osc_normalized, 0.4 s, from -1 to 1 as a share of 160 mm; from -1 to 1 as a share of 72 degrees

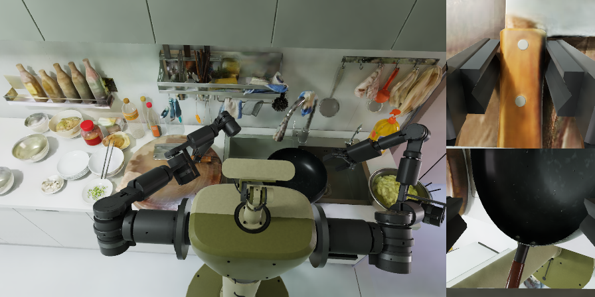R 419 -368 415, 7 66 -75, -5 -75 -66, 78. L 532 252 274, 1 44 -90, 100 -2 0, 32. Camera -300 51 1392, 63 4 -78, 6 -100 -1

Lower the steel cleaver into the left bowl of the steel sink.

[0.000, 0.000, 0.000, 0.000, 0.000, 0.000, -1.00, -0.030, -0.028, 0.041, -0.001, -0.006, -0.017, 1.00]
